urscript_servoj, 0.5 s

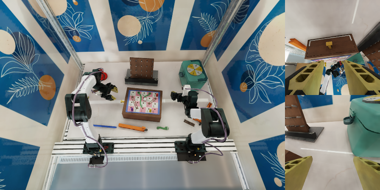R joints 0 88 22 41 -12 3, 381 -273 91, 89 20 -42, 16 -98 -13, 93. L joints 1 108 85 -70 40 -73, 339 198 133, -4 -64 -77, 97 -20 11, 45. Camera -146 7 973, 50 0 -87, -2 -100 -1
servoj([-0.0037, 1.5304, 0.3910, 0.7073, -0.2138, 0.0527]) # right
rq_move(0) # right
servoj([0.0135, 1.8929, 1.4783, -1.2207, 0.6932, -1.2727]) # left
rq_move(132) # left

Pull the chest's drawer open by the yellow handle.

servoj([-0.0004, 1.9115, 1.4109, -1.2049, 0.7702, -1.3515]) # left
rq_move(133) # left
